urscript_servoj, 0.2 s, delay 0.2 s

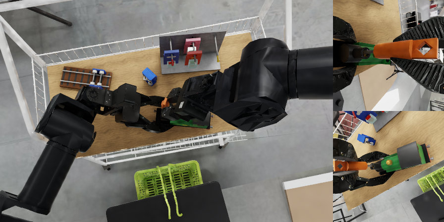R joints -128 -45 131 -124 65 -33 14, 397 -75 207, 24 38 -89, -84 55 1, 19. L joints -36 19 -47 -76 5 8 -74, 390 -89 84, -28 -82 -50, -95 32 0, 48. Camera 205 -27 979, 23 -6 -97, -24 -97 0
servoj([-2.2427, -0.7801, 2.2908, -2.1690, 1.1306, -0.5806, 0.2361]) # right
rq_move(204) # right
servoj([-0.6361, 0.3376, -0.8189, -1.3326, 0.0906, 0.1475, -1.2876]) # left
rq_move(125) # left

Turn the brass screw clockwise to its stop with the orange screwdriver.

servoj([-2.2442, -0.7777, 2.2902, -2.1468, 1.2484, -0.6071, 0.0917]) # right
rq_move(255) # right
rq_move(240) # left
